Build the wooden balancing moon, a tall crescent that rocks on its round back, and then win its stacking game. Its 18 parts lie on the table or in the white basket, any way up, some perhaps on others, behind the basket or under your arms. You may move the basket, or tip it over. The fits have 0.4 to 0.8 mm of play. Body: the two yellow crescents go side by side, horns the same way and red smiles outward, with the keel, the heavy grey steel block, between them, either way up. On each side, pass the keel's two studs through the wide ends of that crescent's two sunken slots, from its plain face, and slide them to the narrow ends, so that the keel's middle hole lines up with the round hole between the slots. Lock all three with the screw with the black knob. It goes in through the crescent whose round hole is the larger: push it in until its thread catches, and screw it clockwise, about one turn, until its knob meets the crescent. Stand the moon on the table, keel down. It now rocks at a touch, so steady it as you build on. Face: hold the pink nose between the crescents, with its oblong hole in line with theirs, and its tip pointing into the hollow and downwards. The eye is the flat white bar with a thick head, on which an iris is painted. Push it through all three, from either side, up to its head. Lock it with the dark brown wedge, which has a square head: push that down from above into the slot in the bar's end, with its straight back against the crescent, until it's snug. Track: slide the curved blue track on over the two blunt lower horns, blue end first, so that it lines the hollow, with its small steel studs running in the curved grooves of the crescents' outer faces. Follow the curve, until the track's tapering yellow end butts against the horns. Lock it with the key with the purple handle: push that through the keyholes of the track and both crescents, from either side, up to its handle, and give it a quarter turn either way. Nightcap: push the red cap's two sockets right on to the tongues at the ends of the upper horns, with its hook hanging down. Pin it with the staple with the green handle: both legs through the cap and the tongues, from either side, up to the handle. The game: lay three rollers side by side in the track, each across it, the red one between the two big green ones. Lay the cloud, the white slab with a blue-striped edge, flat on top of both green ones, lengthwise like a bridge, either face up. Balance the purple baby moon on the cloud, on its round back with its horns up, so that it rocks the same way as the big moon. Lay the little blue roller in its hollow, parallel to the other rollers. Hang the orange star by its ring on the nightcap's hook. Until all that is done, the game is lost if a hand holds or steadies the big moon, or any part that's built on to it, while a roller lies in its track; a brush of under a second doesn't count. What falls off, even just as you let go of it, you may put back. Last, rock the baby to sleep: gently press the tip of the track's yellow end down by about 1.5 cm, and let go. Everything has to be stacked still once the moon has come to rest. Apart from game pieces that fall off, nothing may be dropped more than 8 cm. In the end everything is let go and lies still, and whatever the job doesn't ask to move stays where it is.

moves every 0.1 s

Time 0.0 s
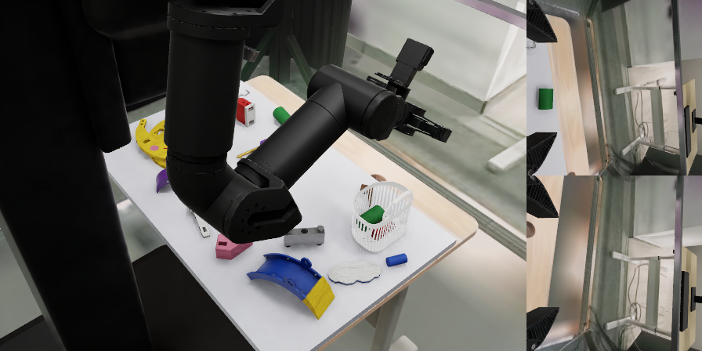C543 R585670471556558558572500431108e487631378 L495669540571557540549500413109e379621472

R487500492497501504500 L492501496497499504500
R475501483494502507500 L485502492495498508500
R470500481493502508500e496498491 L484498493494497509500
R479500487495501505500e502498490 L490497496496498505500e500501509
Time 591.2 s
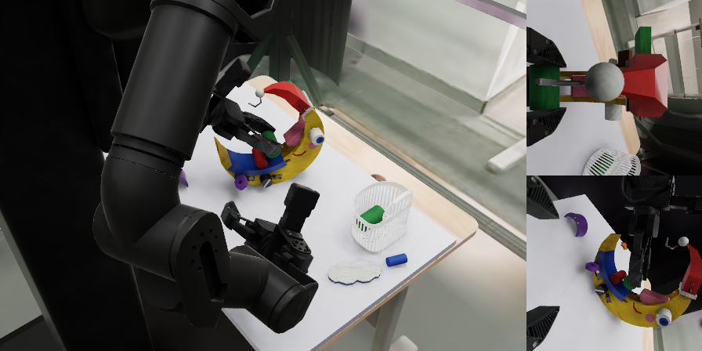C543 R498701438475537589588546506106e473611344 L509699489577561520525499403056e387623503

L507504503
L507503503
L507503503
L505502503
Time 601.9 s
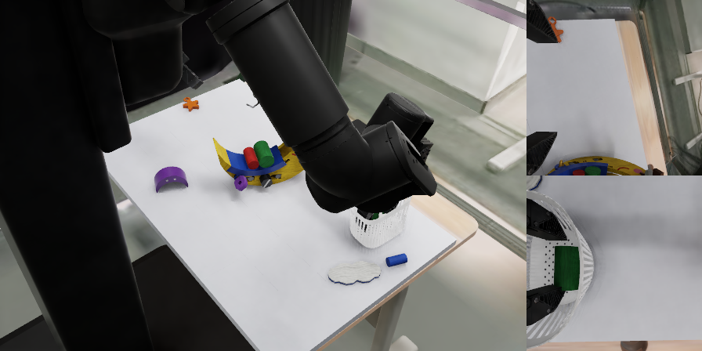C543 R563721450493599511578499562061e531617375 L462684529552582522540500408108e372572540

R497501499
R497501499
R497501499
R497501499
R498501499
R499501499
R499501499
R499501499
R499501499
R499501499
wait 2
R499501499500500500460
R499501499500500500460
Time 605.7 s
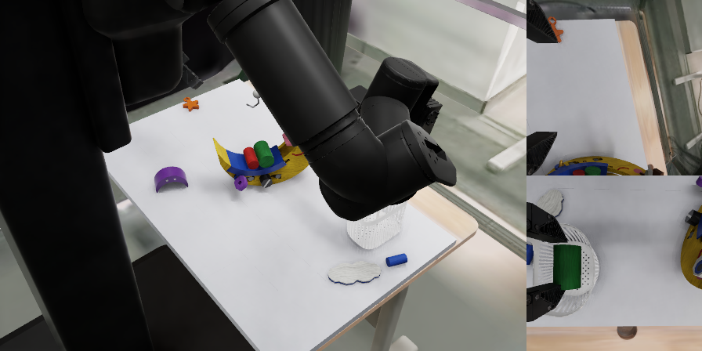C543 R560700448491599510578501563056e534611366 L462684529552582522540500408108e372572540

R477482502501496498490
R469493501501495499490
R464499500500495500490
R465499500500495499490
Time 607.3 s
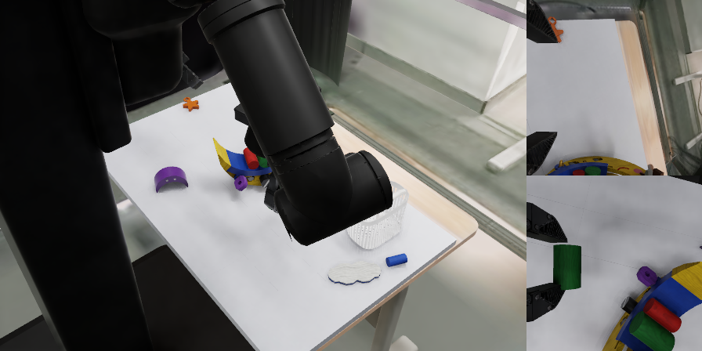C543 R511706449492599509560497580056e520618362 L462684529552582522540500408108e372572540

R470517502501496500490
R479511501500497500490e496505505
R484509501500497500490e498504505
R488508503501497499490
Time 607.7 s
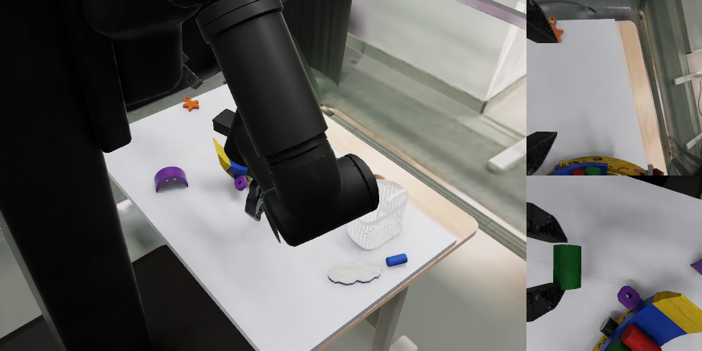C543 R503711448491599509557498582056e517620364 L462684529552582522540500408108e372572540

R488508502
R489506501500498499490
R492505502
R493504502
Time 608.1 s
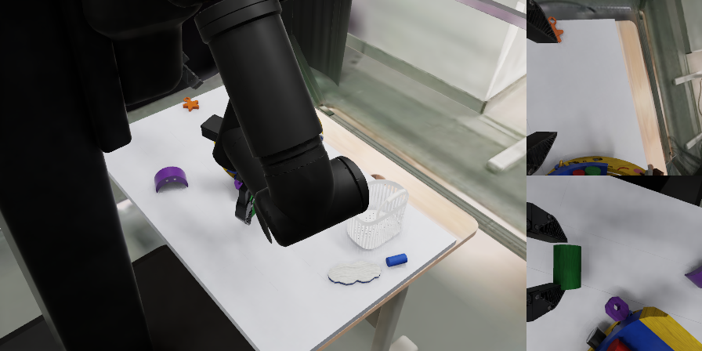C543 R497714448491599509555497584056e515622365 L462684529552582522540500408108e372572540

R496503502501499500490
R496503502
R496503502
R495503502500499499490
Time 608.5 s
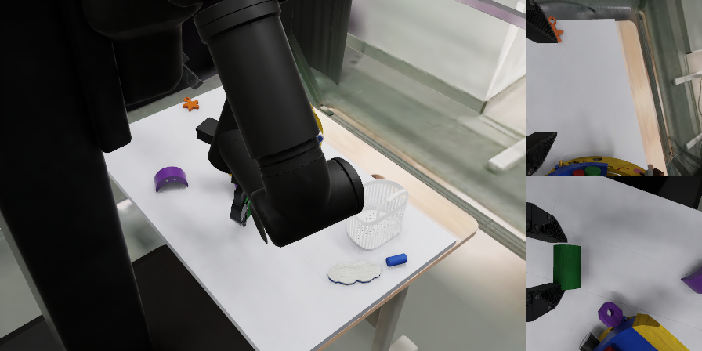C543 R495715449491599509554497584056e514623366 L462684529552582522540500408108e372572540

R498501502
hold
R503499502
R503499502
R503499502
R503499502
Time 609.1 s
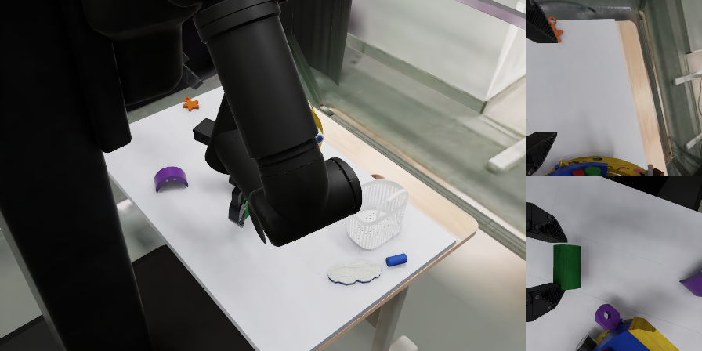C543 R494716449491599509553497585056e513623366 L462684529552582522540500408108e372572540

R502500501
hold
hold
R502506500
R503510500499499500490
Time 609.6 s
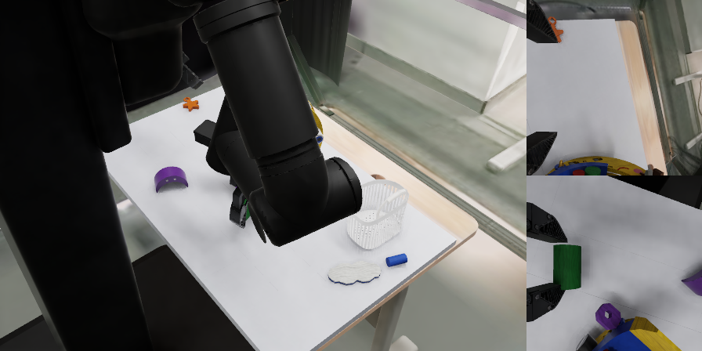C543 R495717449492599509553497585056e513623366 L462684529552582522540500408108e372572540

R502510500
R502508501
R502508500499499500490
R502505500
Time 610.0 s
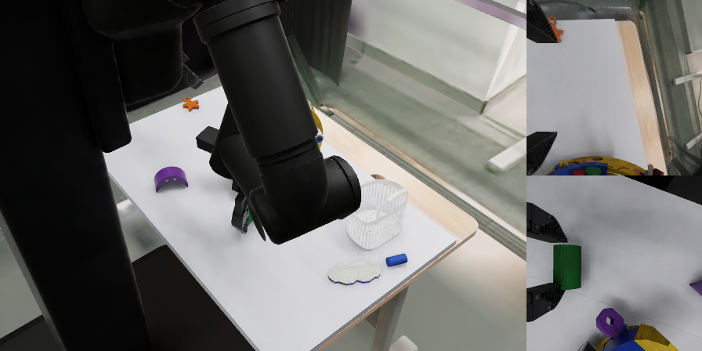C543 R496720448492599507552498586056e513624368 L462684529552582522540500408108e372572540

R500505501
R499507501
R499506501
R500503501
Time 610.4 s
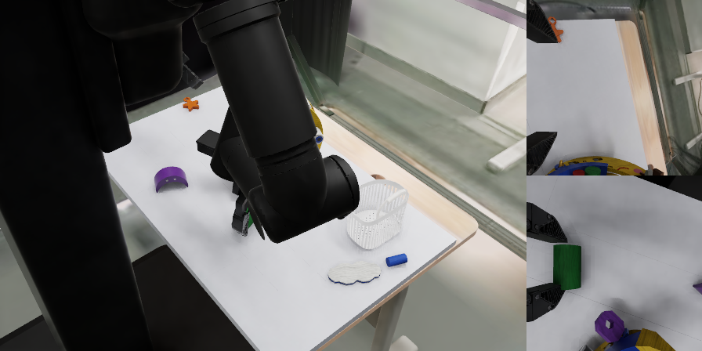C543 R495723448492599507551498586056e513624368 L462684529552582522540500408108e372572540

hold
hold
hold
R500500501500500500519
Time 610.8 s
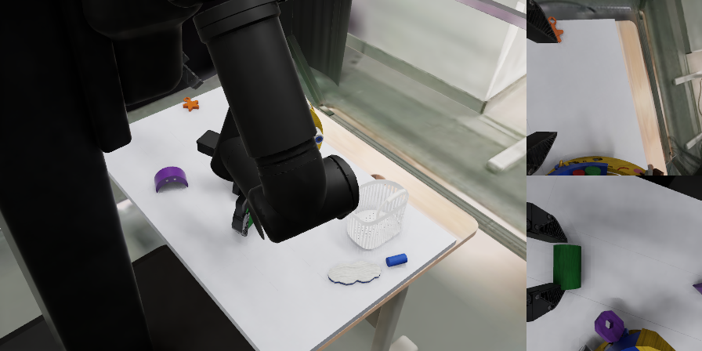C543 R495723449492599507551498586056e513624368 L462684529552582522540500408108e372572540

R500500501500500500519
R500500500500500500517
R500500500500500500507
hold
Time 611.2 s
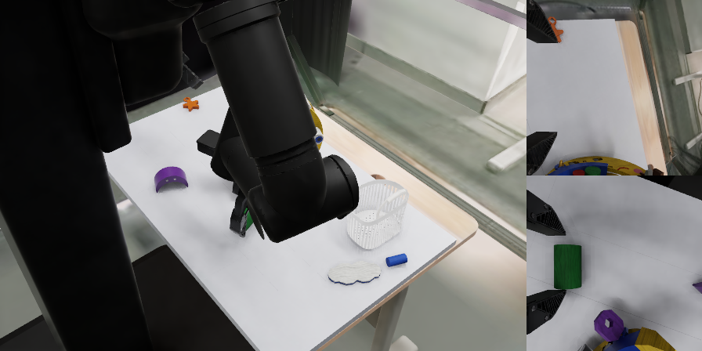C543 R495723449492599507552498586074e513624368 L462684529552582522540500408108e372572540

hold
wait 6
R501491499
R501482499
R502469498
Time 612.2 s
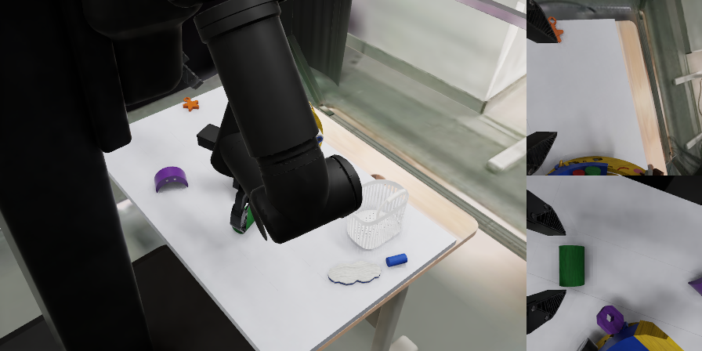C543 R496719449492599507552498586074e513624368 L462684529552582522540500408108e372572540

R502459497
R501474499
R500492500
hold
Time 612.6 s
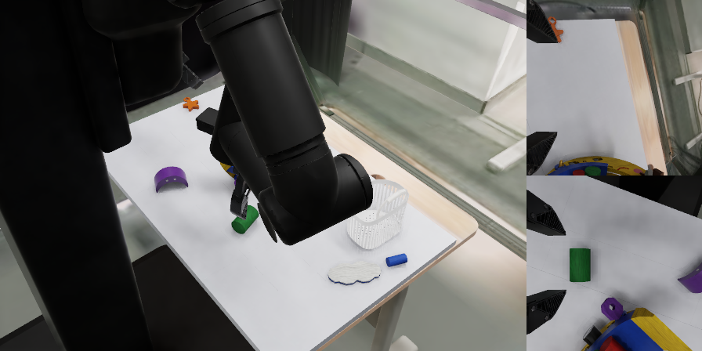C543 R496709448492599507552498586074e516622365 L462684529552582522540500408108e372573539

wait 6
R506497497502506501500 L505504486501505501500
R511494495504511501500 L510509473501509502500
R513494493504512501500 L514508469499510501500
R511494493503512501508 L515508469499510501500
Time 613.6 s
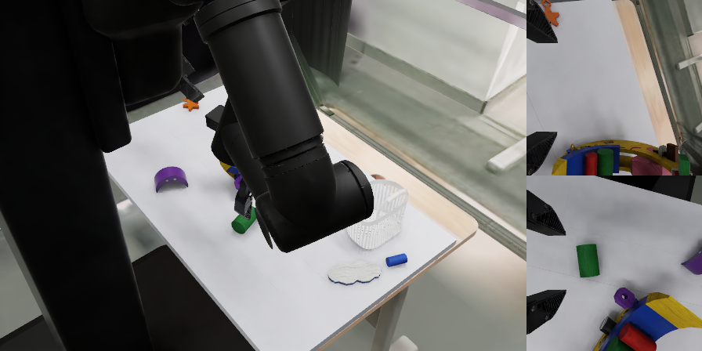C543 R500707447492599513563495578074e515619360 L465688519552584516528502404108e370582534

R513494492504513501508 L515508468500511502500
R512494493504513502506 L514508468500510502500
R513494491503513502506 L515507470500510501500
R513493493504513501500 L515508467500511502500
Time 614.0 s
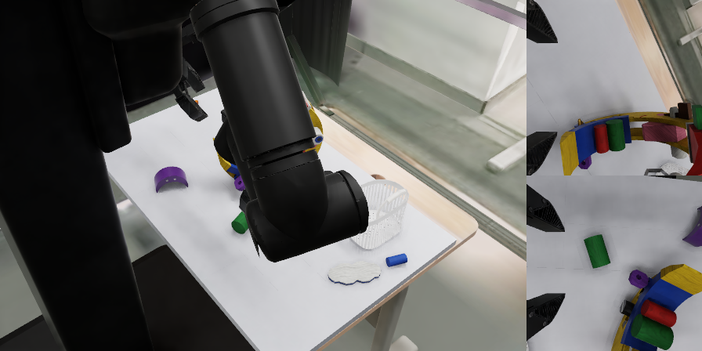C543 R506704444493598521576492564083e512617354 L470692506550586509512503401108e371594528

R513494492504512501500 L514508469500511502500
R512494492504512501505 L515508468499511501500
R514493492504513501500 L514509468500511502500
R512494492504513501500 L513509469500510502500e515527485
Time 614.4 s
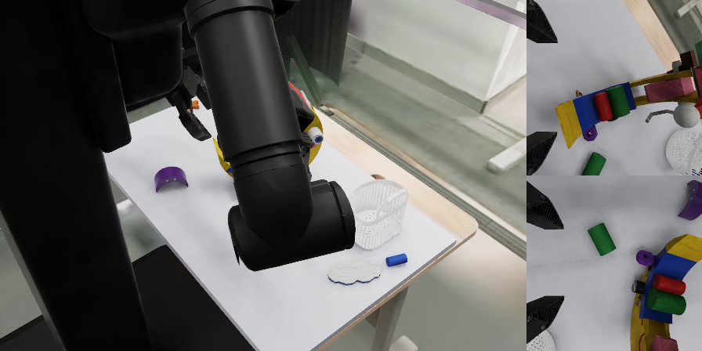C543 R511701442496596528586489549088e507613347 L475696493548588501496503400108e377605523

R513494492503513501505 L514509469500510502500
R512494492504513502500 L512511468500511502500
R513493493504513501500 L513509469500511502500
R513494492504513501505 L512510469500511503500
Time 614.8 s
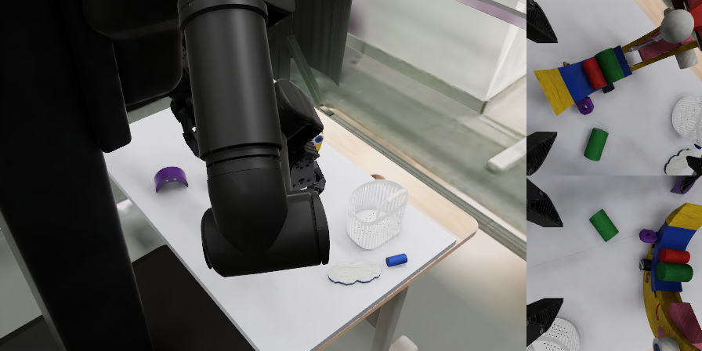C543 R516699439501594534594488532092e500611343 L479701480544589493481502402108e385614518

R512493493504513501500 L514510468500511502500
R512494492504513501500 L513510470500510502500
R512494493504513502505 L512510469500511502500
R513494492504513501500 L513510468501512502500
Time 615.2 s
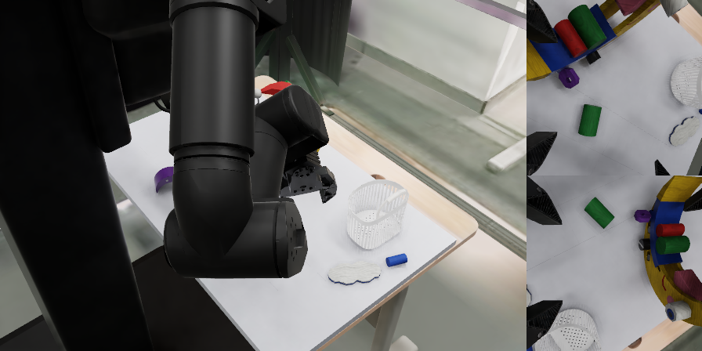C543 R522696437506592539598488514097e491609340 L484705467540591487465502406108e396622515

R514493493504513501500 L512510470501511502500
R512494492504513502505 L512510469500511502500
R515493492504513501500 L511511469500511503500
R513494492504513501500 L512510470500511503500
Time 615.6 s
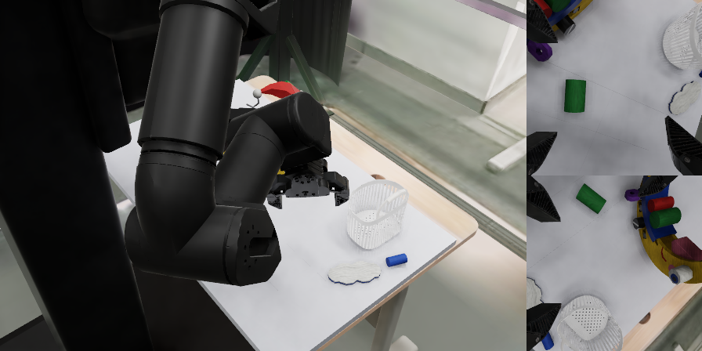C543 R526693435510590542599489498101e483608339 L488709456535592481453500412108e407627512

R516492492505515501506 L508505484501506501500
R518491490506518501505 L503502497
R521490489506520501500 L499502501
R520490488506520501500
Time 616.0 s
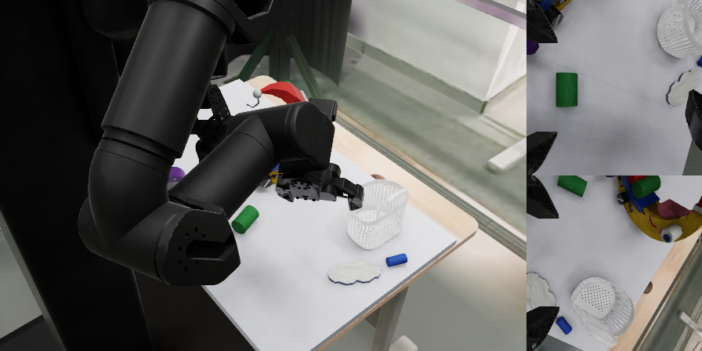C543 R533690432519587546596492474107e470608342 L490710452533592480448500414108e412628510

R520491489506518501500e478500509
R516493490505515501500e486499506
R514494490503512500500
R507497495502507501500
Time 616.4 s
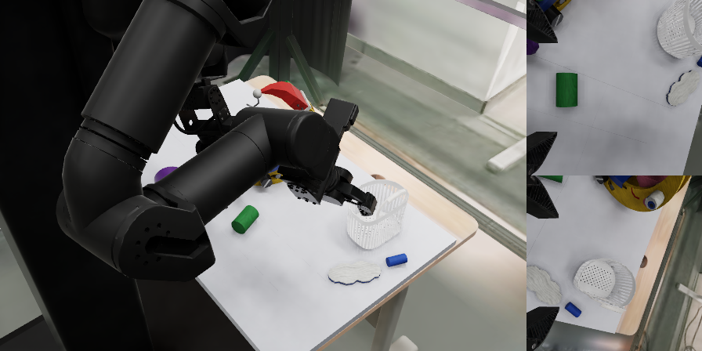C543 R540686428529584547588496453108e462608346 L490710452533592480448500415108e413628510

R506497496502505501500 Le504498506
R507496496502506500500e501499499 Le504498506
R508496496502507500500e502499498 L500500504
R507497494501506500500 L499500503
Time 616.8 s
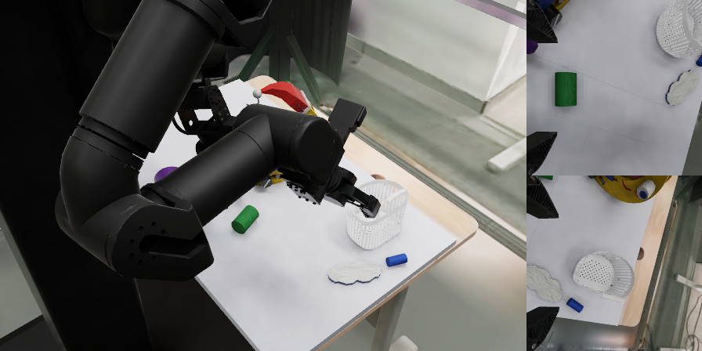C543 R542685427532582547584498446108e461608346 L490710451533592480448500414108e414628511

R507497495501506500500
R506497496502506501500
R505498497502504500500e504498496
R503499498e507497493
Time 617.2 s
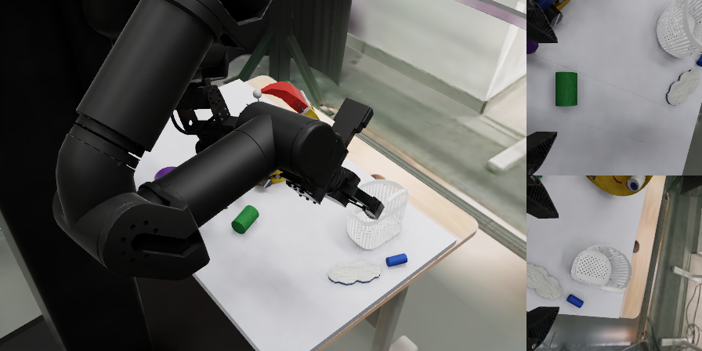C543 R544684427535581547581500441108e460608347 L490710451533592480448500415108e414628511

R502501496
hold
hold
hold
L501507499500500500481
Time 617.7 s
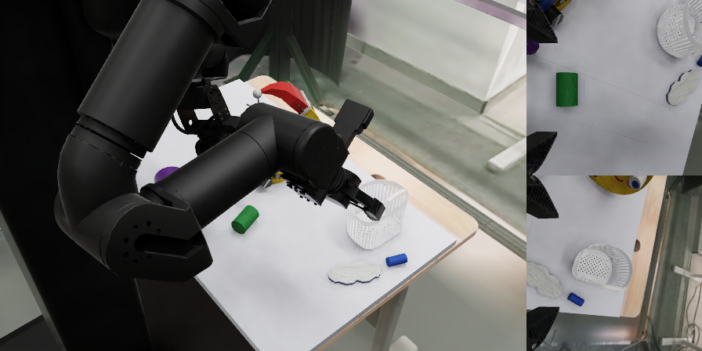C543 R544684426535581547581500441108e461608346 L490710452533592480448500414107e414627511

L501513498500500500481
L501516497500500500469
L502516495500500500478
L502515496500500500488
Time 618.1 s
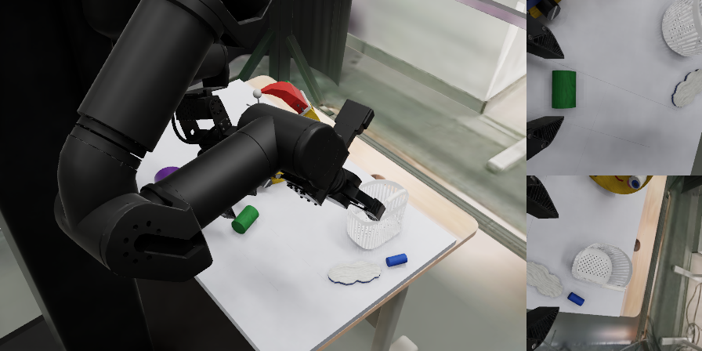C543 R545684426535581547580499441108e461608346 L491716451533592481449500414076e415628511

L502513496
L502511497
L501506497
L501505498
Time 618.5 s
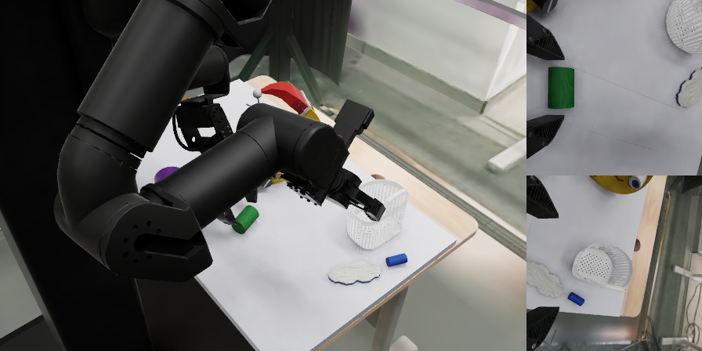C543 R545684426535581546580499441108e461608346 L491720450533592481449500414075e416628510

L503506498
L503507498
L502507497
L502507497
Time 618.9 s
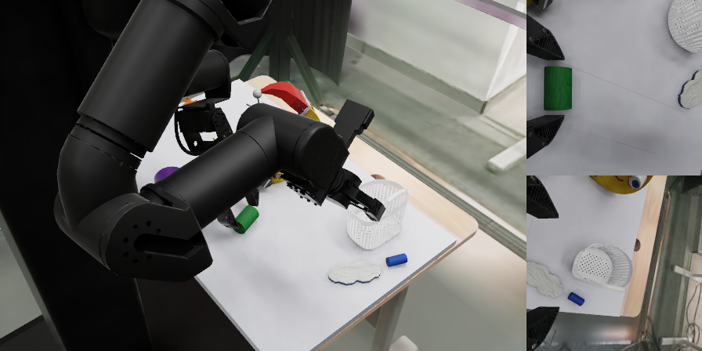C543 R545684426535581546580499441108e461608346 L492722450533592481449500414075e417629509

L501504498
hold
hold
hold
hold
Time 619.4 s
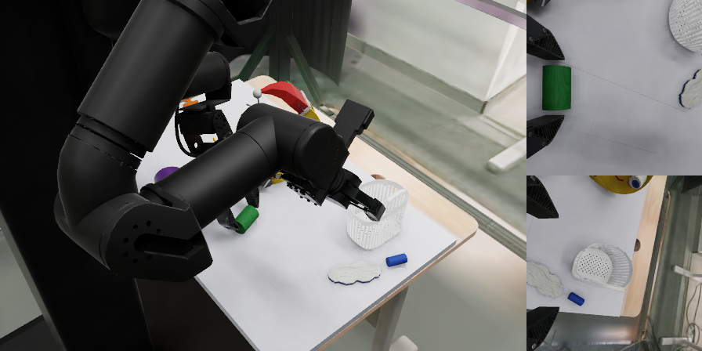C543 R545684426535581546580499441108e461608346 L492723450533592481449500414075e417629509

L501500499500500500460
L501500499500500500460
L500500499500500500460
L500500500500500500460
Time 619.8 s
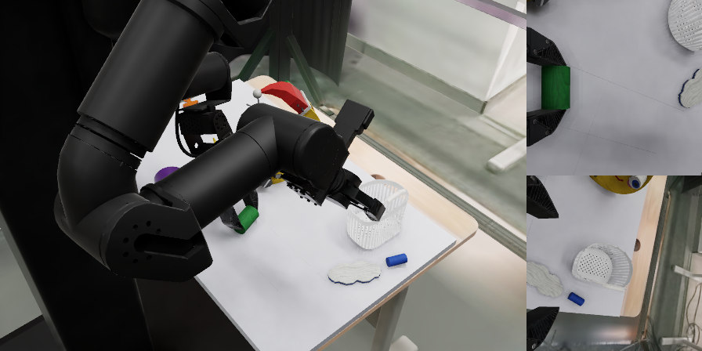C543 R545684426535581546580499441108e461608346 L492723449533592480448500414056e417629509

L500500500500500500460
L500500500500500500460
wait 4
R487505504505496503500 L500486501
R474510508510491506500 L500471502499499500490
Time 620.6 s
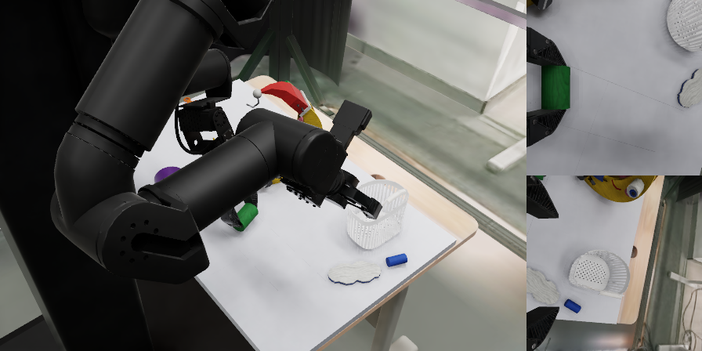C543 R541685428531579553583505445108e461606344 L492719450533593481448500414056e416628509

R470515503510490506500 L501465508497494497490
R472514502509491505500e509482480 L499467516497489496490
R479511501506494504500e513487483 L496477514497491497490
R479511502506493504500 L497477513496490496490
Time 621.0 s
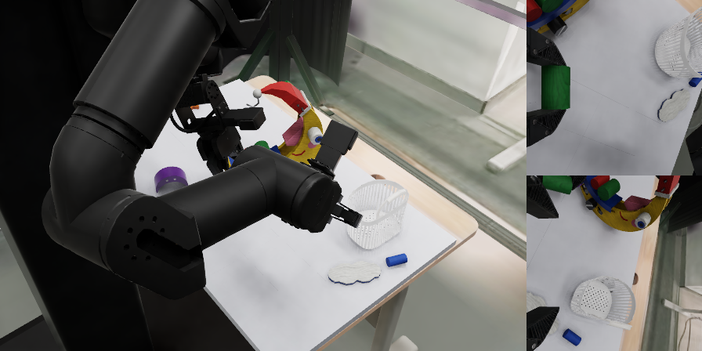C543 R532689430519573566588517456108e463600338 L493707455540590481459499409056e407626512

R475511506509492505500 L497473518496487496490
R477511504507493505500 L496477516496489497490
R475512505508492505500 L497479518497488498490
R471512508511490506500 L496479522497485499490
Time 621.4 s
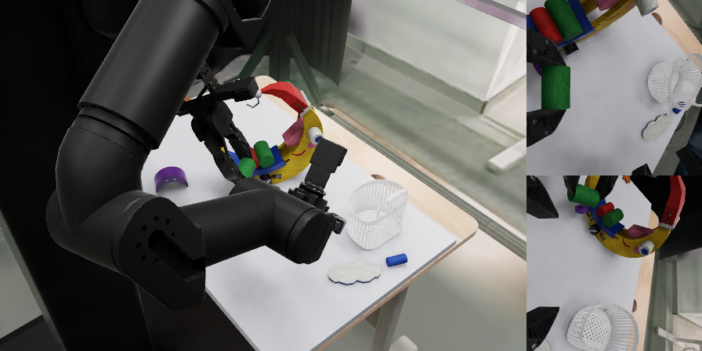C543 R524692433508566575591526468108e465599337 L492699462546587484474497404056e398624512

R468515507511490507500e513508500 L497484524498484501490
R469515508511490506500 L496491525499484503490
R468515509512489506500 L497498523499485506490e494508472
R470514510512490506500 L497504521500485508490e503512469
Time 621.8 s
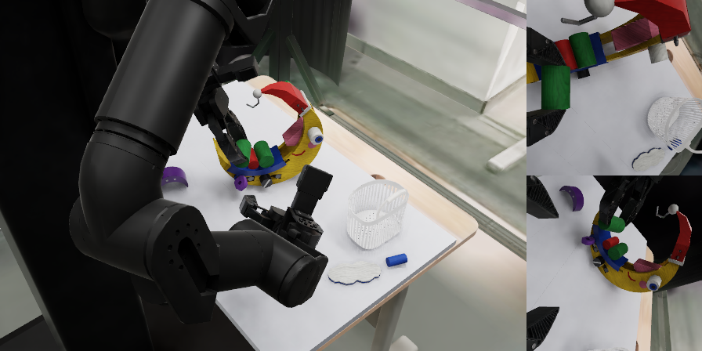C543 R509698436488549586591540490108e470604339 L491695473544590495498495400056e392625504

R483509507506494504500 L499504512500490506490
R485507506505495503500 L498507510500493506490
R482506507508494503500 L498508512500492507490
R482508506507495504500 L498508512500492506490
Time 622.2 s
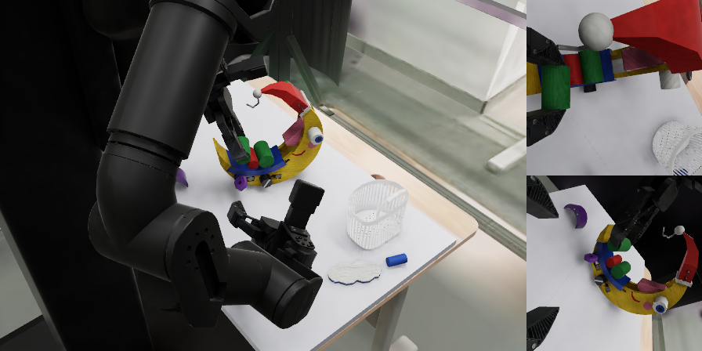C543 R502701437478540589590544502108e472609342 L490698478536593501511497401056e396628497

R488506506505496503500 L499507508500494505490e508503500
R494502505502498501500 L498506507500494505490e508502505
R498500504 L499506509501495504490
R498500503 L500505507500496503490
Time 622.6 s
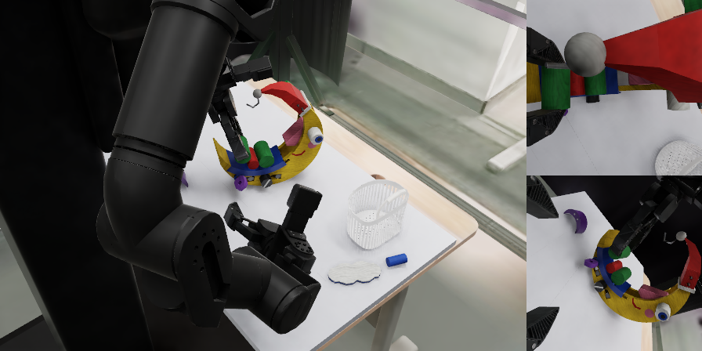C543 R500702438476538589589545505108e473611344 L489700482529596504519498402056e399629497

R498500501 L500504506500496503490
R498500501 L500504507501496504490e507500509
R498500502 L499504505500496504490e507499513
R498500502 L499504508501497503490
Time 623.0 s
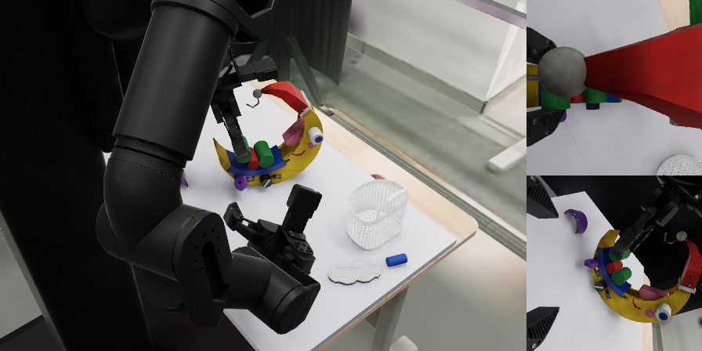C543 R500702438476538589589545505108e473611344 L489701484525597505524499403056e402630498

R498500502 L499502504
R498500502
hold
hold
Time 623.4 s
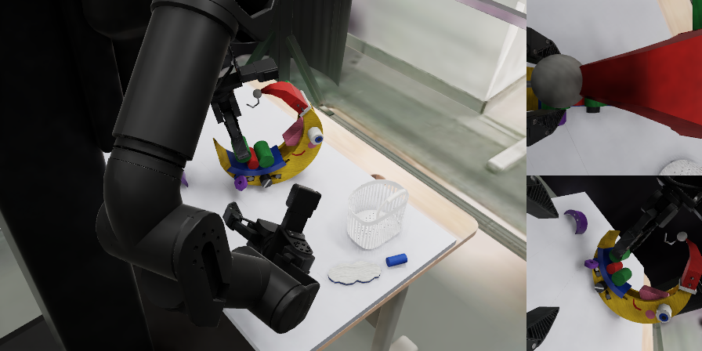C543 R499702439475537589589546505108e473612344 L489702485523597506525500403056e402630498

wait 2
L497504498
L495507497
L492507497
L496506499
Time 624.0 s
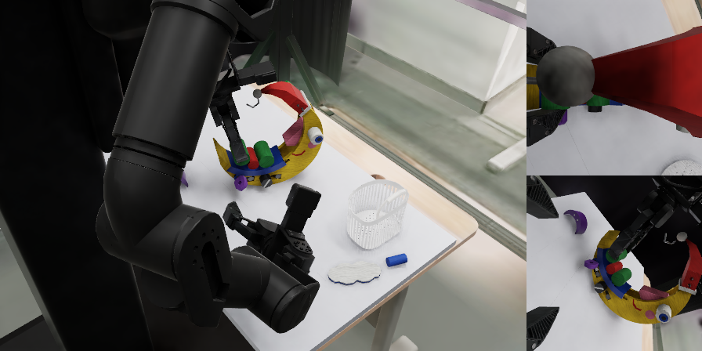C543 R499702439475537589589546505108e473612345 L488704484524597506526500403056e401629498

L499506500e500498509
L501506501e503498510
L502505503
L504503502
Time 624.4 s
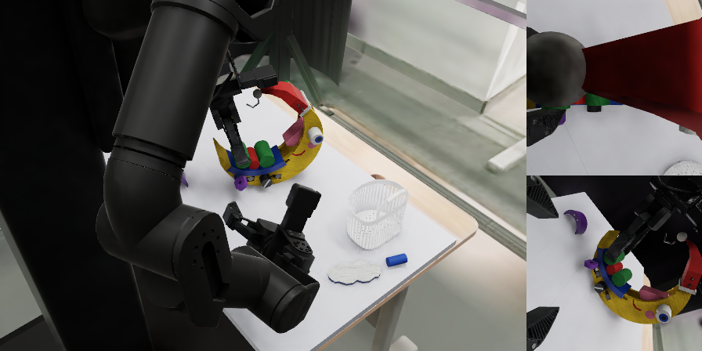C543 R499702439475537589589546505108e473612345 L489706484523597506526500403056e402629501

L505503503
L504502501
hold
hold
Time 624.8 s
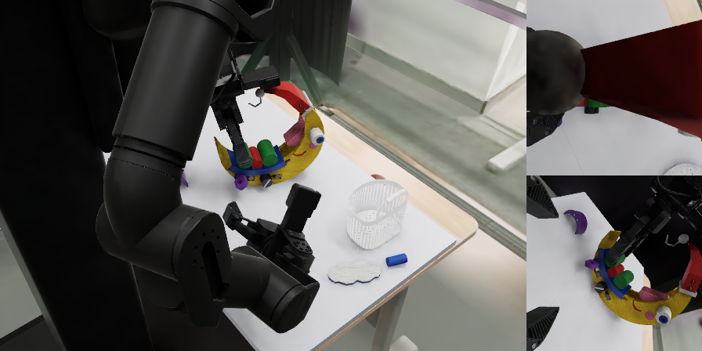C543 R499702439475537589589546505108e473612345 L490706484523597506526500403056e403629501

hold
hold
L500500500500500500519
L500500500500500500519
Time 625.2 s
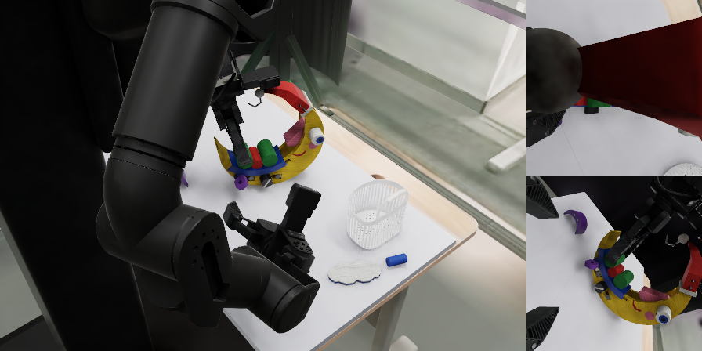C543 R499702439475537589589546505108e473612345 L490706484523597506526500403057e403629501

L500500500500500500517
L500500500500500500507
hold
hold
